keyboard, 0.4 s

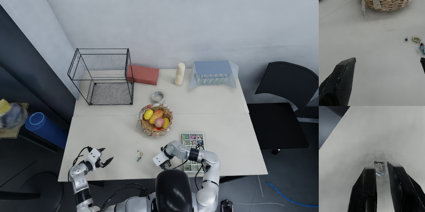R 22 1017 188, -38 87 -30, -60 1 80, 12. L -257 912 215, 58 50 64, 74 -1 -67, 63. Camera 1056, 1 88 48, 100 -1 0

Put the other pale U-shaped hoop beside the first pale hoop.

R> d63 r12 w8 e2 l1 x12
